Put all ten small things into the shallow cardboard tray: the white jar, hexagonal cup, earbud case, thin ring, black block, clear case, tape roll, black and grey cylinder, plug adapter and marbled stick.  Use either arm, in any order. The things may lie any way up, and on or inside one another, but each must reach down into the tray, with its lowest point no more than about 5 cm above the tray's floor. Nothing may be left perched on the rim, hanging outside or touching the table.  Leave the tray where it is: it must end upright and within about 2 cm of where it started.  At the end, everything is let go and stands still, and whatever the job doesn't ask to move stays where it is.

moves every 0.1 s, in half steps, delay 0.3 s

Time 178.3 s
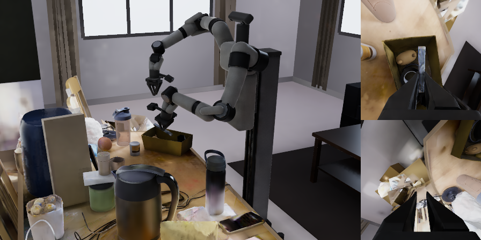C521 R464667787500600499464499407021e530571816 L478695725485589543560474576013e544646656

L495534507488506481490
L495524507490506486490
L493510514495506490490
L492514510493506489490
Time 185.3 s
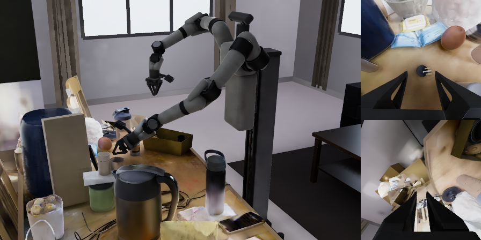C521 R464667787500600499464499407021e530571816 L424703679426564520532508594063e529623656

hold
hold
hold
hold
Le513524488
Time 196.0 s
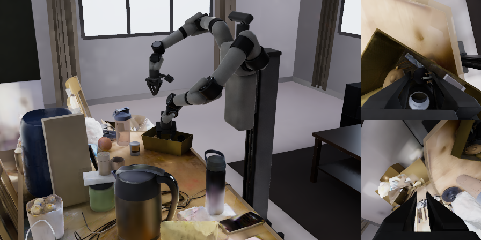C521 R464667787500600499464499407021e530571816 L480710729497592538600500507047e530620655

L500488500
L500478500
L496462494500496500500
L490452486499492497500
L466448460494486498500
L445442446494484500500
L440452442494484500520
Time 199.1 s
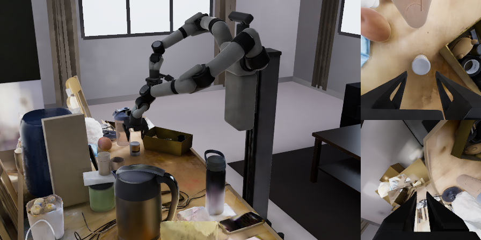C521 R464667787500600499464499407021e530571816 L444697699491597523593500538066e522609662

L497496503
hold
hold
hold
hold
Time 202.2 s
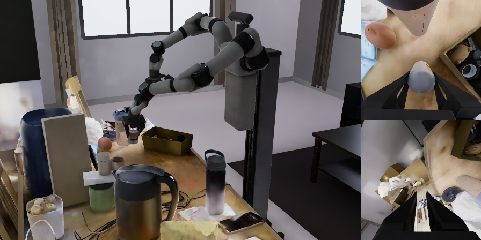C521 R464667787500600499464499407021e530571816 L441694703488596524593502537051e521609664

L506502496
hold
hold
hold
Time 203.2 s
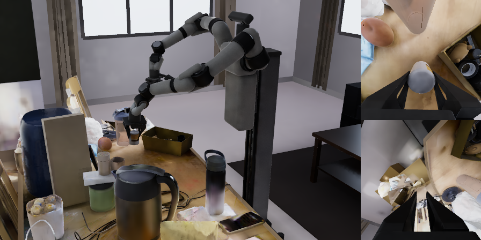C521 R464667787500600499464499407021e530571816 L444694702491597525593499537051e522608663

L549474507497510503490
L552482510497510501490
L551480516499510504490
L551484518501510504490
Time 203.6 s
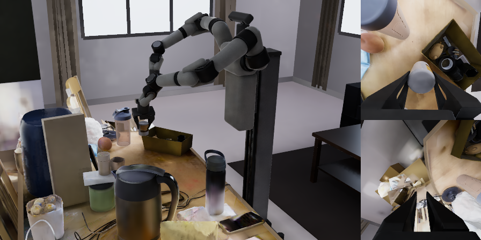C521 R464667787500600499464499407021e530571816 L456685708495596526596497527051e526602655

L552500515499510504490
L553510513499510504490
L553514517499510502490
L537530515501510503490
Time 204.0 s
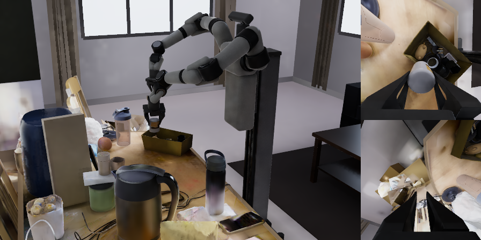C521 R464667787500600499464499407021e530571816 L468683712498596527598497519051e529600650

L520542509501510503490
L514544507501510503490
L504530508501506504490
L494524504500502506490
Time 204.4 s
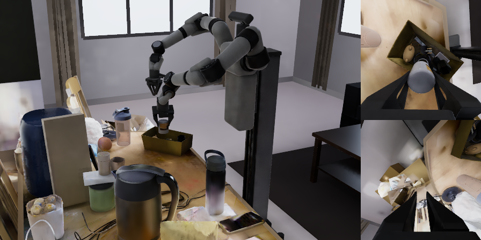C521 R464667787500600499464499407021e530571816 L479687715501596527599496511051e531600647

L489524507500502506490
L489520507502502505490
L491516507502502505490
L490512505
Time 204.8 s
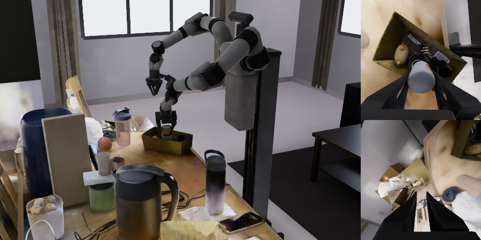C521 R464667787500600499464499407021e530571816 L482694715502596526600496508051e532604647

L488508504
L487506508500502506490
L488510509500502506490
L491512507
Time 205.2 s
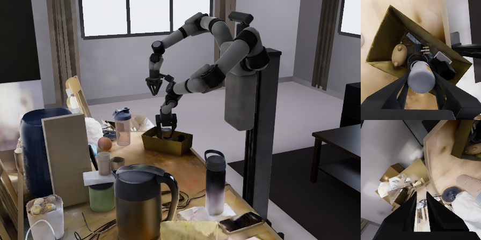C521 R464667787500600499464499407021e530571816 L482697715502596527600495508051e532606648

L490510505
L487504506502502505514
L487500506502502505513
L489500507501502504512
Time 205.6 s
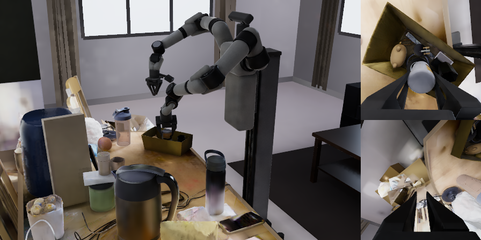C521 R464667787500600499464499407021e530571816 L482699715502596526600496508051e532607648

L490500505
L490500505
L492500504
L495500502
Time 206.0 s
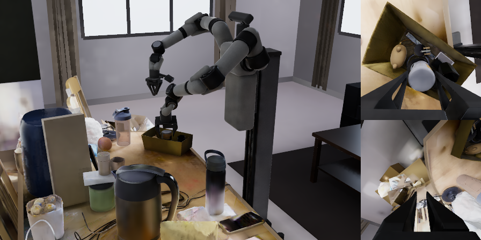C521 R464667787500600499464499407021e530571816 L482699715502596527600496507062e532607648

hold
hold
hold
hold
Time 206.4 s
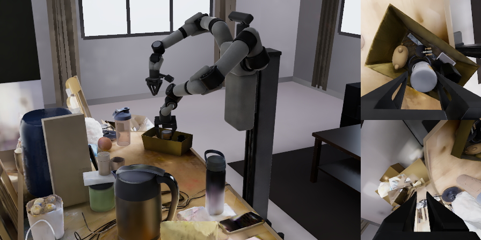C521 R464667787500600499464499407021e530571816 L481699716501596527600498507062e531607649

hold
L502488501500500500506
L506476500500500500506
L505456498
L503442492
L496420482
L500402477
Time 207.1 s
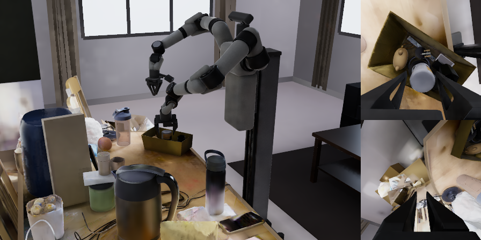C521 R464667787500600499464499407021e530571816 L482697717500596527600498505067e531606648

L502398460
L501400445
L501440456
L500476481
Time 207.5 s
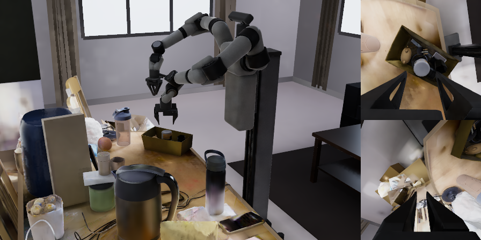C521 R464667787500600499464499407021e530571816 L481681716500596528600499505067e533596645

L510498502
L511500504
L511498504
L509500503
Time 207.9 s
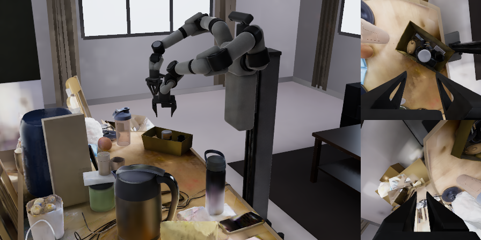C521 R464667787500600499464499407021e530571816 L480671708498597526600501508067e538588642

L504500501
hold
hold
hold
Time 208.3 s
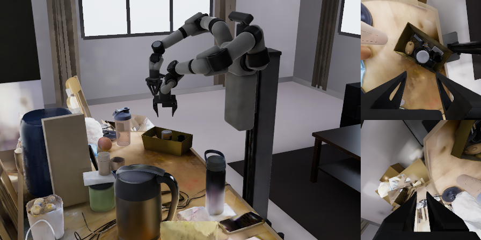C521 R464667787500600499464499407021e530571816 L481671709499596526600499507067e538588642

hold
hold
hold
hold
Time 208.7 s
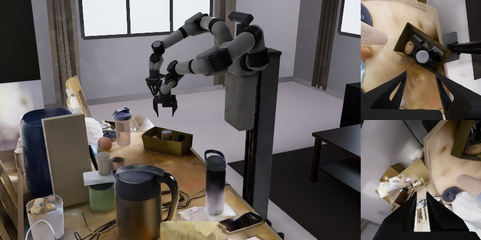C521 R464667787500600499464499407021e530571816 L481671709500596526600499507067e538588642

hold
hold
hold
hold
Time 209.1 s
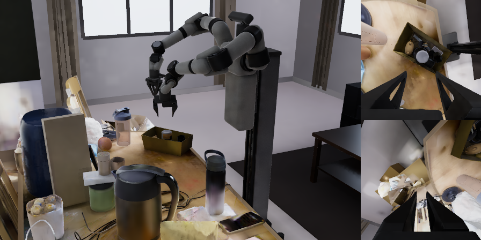C521 R464667787500600499464499407021e530571816 L481671709500596526600499507067e538588642

hold
hold
hold
hold
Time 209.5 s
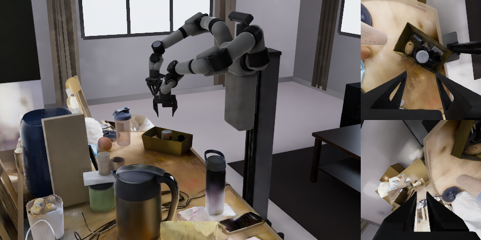C521 R464667787500600499464499407021e530571816 L481671709500596526600499507067e538588642

done
